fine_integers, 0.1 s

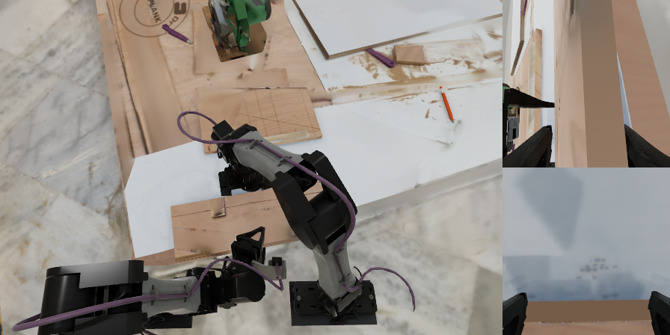R 287 -16 22, -10 -2 -99, 16 -99 0, 86. L 143 -53 54, 74 -49 -46, -55 -4 -83, 45. Camera 7 -34 829, 40 0 -92, -2 -100 -1
28718,-1588,2196,31175,2432,-1651,8599,14335,-5345,5412,-15100,19171,-14026,4541

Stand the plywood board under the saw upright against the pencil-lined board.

28857,-1752,2100,31163,2374,-1830,8602,15393,-5357,7251,-15045,18740,-14093,3753
